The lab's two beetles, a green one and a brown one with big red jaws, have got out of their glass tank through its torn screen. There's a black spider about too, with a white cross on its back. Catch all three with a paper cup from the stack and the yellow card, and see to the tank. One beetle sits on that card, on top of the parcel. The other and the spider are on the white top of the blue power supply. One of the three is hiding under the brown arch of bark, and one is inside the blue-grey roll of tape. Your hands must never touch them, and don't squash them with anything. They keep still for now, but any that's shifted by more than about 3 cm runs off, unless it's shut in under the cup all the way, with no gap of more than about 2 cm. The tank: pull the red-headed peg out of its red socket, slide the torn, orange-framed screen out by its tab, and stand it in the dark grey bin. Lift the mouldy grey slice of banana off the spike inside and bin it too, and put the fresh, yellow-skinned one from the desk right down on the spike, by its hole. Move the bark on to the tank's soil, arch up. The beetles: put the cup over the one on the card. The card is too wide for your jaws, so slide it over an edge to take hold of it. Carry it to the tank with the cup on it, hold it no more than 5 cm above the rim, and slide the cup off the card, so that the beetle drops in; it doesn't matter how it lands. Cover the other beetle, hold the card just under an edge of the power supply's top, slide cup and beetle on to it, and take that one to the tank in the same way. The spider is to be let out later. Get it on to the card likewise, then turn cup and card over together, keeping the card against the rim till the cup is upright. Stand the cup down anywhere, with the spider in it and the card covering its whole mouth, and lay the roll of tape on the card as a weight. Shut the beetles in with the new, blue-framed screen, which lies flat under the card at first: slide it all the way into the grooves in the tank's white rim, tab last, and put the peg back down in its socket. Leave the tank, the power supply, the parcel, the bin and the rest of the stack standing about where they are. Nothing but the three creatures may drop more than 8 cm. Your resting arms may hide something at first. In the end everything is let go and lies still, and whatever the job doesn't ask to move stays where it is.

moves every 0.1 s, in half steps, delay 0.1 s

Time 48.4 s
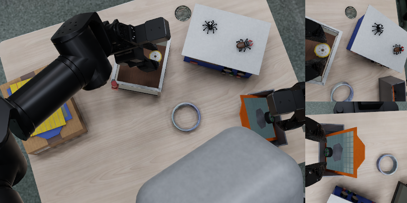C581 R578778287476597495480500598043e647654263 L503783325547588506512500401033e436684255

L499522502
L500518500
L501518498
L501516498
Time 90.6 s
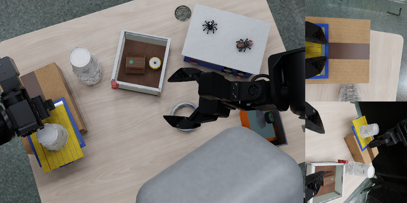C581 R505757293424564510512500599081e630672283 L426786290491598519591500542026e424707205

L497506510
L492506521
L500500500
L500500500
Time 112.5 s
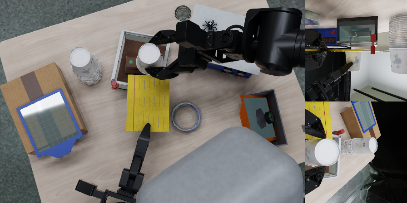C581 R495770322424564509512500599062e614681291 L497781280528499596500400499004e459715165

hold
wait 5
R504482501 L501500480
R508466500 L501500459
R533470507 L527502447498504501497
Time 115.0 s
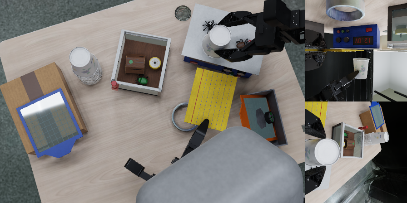C581 R541763332423563509511500599062e637668277 L536785284550499587500400499004e470721180

R578512509 L508514515
R572514509 L505506504
R562514507 L503506497e489502511
R545510502 L501504498e486502513
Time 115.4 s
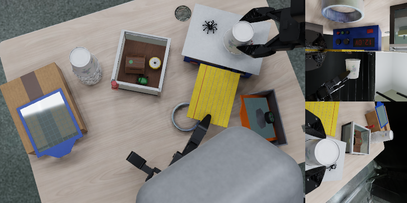C581 R553764334423563509511500599062e639666274 L537786286550500586500400500004e470722183

R527520499 L503504497
R515528498
R508532494
R506528493
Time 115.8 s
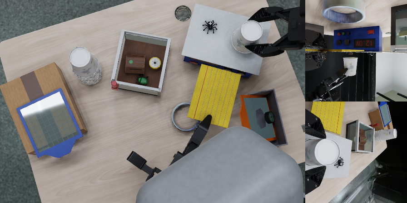C581 R558767336423563509512500599062e638667274 L538786286551500586500400500004e469722184

R508524494 Le486502513
R506516493 Le484502512
R504516493 L503500497
R502518494
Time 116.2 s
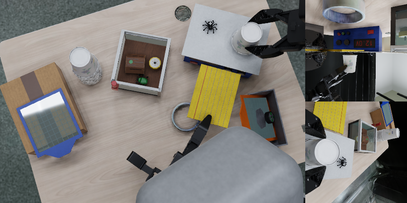C581 R558770336423563509512500599062e637669275 L538786286551500586500400500004e467722185

R504522493
R504518493e500514494
R504512493e502510492
R501504498
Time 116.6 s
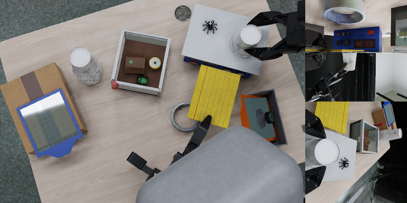C581 R558773335423564509512500599062e637671275 L538787286551500586500400500004e467722185

R502504499
R503504497
R503504497
hold
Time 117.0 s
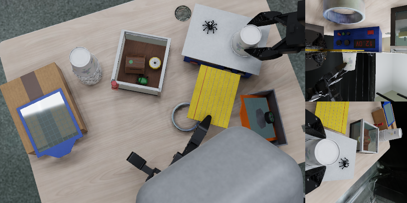C581 R558773335423564509512500599062e637672275 L538787286551500586500400500004e467722185

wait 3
L502498509
L504498516
L505500514
L506502510
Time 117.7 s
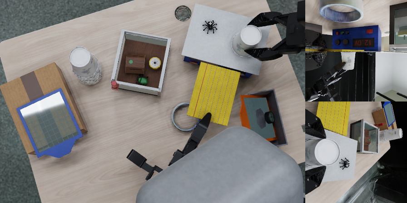C581 R559773335424564509512500599062e637672275 L538786288551500586500400499004e467722187

L503504511
L505502514
L502496509e492502514
L501492502e486500506
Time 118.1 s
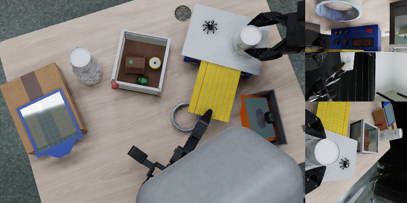C581 R559773335424564509512500599062e637672275 L538786290551500586500400500004e467723188

L505492497
L505496497
L504496501
L504496501
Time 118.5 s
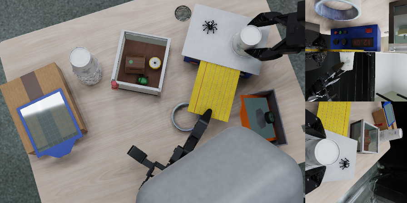C581 R559773335424564509512500599062e637672274 L538786290551501586501400500004e466723189

L502496501
L502496501
L504496501
L502496501
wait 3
R486500490
R472500480
R460498470
R461500467
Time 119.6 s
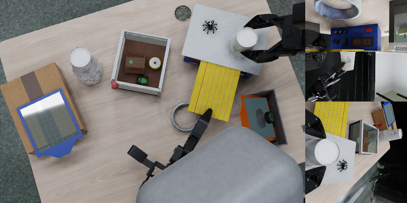C581 R555773333424564509512500599062e637671274 L538785290551500586501400500004e466723189

R461500467
R461500467
R462500465
R464498463
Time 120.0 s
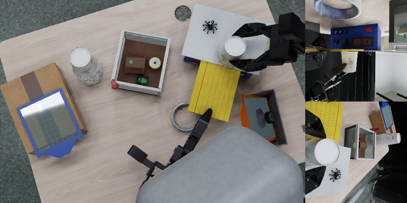C581 R548773327424564509512500599062e638671274 L538785290551500586501400500004e466723189

R469500454
R475500447
R481502441
R483502439
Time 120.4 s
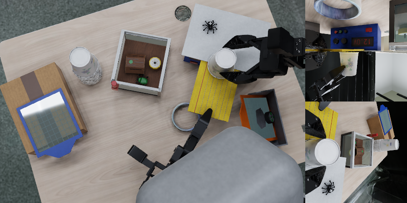C581 R542773319424564510512500599062e639670272 L538785290551500586500400500004e466723189

R485502440
R486502444
R492502461
R493500467
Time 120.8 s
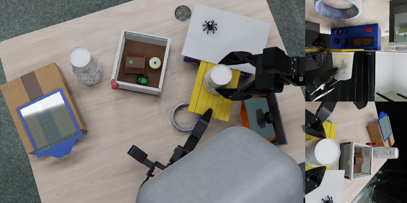C581 R539773308424564509512500599062e640669270 L538785290551500586500400500004e466723189

R493500471
R493500473
R496502478
R496500484
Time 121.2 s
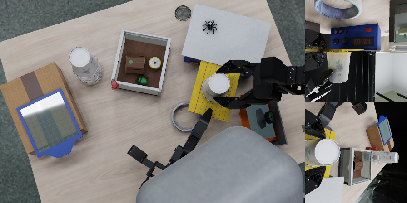C581 R538773304424564509512500599062e641669270 L538785290551500586500400500004e466723189

R499500496
R502500509
R503500511
R501502513
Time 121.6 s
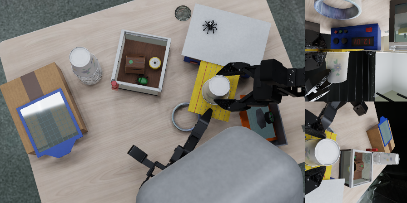C581 R538773303424564508511500599062e641669269 L538785290551500586500400500004e466723189

R499502512
R497502510
R498500508
R500500506
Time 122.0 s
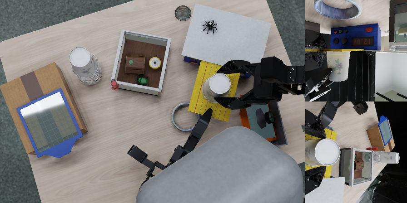C581 R538774304424564508511501599062e641669270 L538785290551500586500400500004e466723189

R501500504
R501500504
R499500504
R499500504
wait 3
R497502487500504500500 L497502487
R493502473500506500500 L493502471
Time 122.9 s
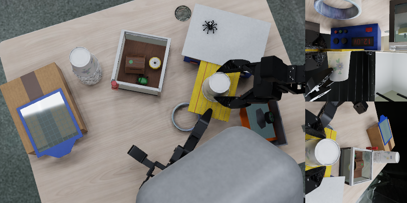C581 R538774305424564510512500599062e641669270 L538785290551500586500400500004e465722188

R481496462498504499500 L480496468
R473488463498504499500 L470490473
R453480483500508500500 L453480491500496500497
R439476496500510500500 L441476503500492500497
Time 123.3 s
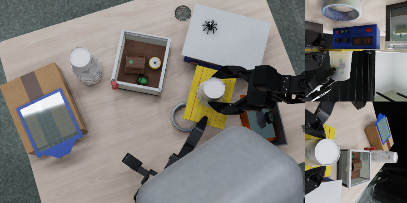C581 R534772301425564514517499598062e641669270 L534784285551500586500400500004e461721184

R455482498 L459482507502494501497
R455488506499504502500 L461490514502492501497
R443496518498510499500 L449496521500488500497
R443492518499508502500 L450494524502488501497
